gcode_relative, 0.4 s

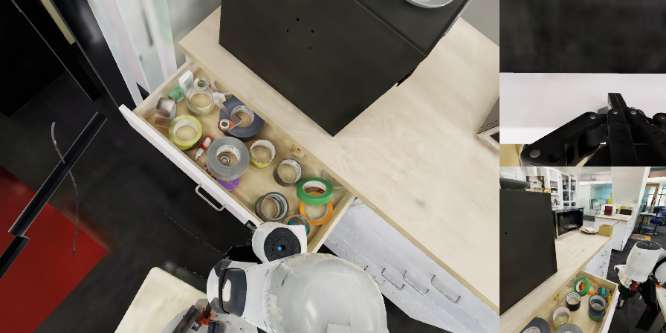R 341 99 -71, 10 -2 -99, 22 97 0, 0. Camera 252 233 811, 29 -1 -96, 45 -88 15

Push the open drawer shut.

G91 G1 X47.1 Y-10.2 Z0.4 A-1.2 B-5.1 C0.1 S0.0
